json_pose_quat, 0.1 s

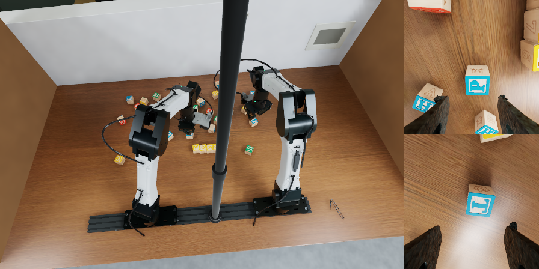R 399 -225 78, 0 0 -100, 44 -90 0, 52. L 368 80 64, 3 -1 -100, -98 21 -3, 51. Camera -172 47 920, 51 -2 -86, -8 -100 -2
{"right": {"position": [0.399, -0.225, 0.078], "rotation": [0.000, 0.975, 0.223, 0.000], "gripper": 0.052}, "left": {"position": [0.368, 0.080, 0.064], "rotation": [0.006, -0.629, 0.777, -0.012], "gripper": 0.051}}

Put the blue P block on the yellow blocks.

{"left": {"position": [0.359, 0.082, 0.053], "rotation": [0.000, -0.632, 0.775, -0.001], "gripper": 0.052}}
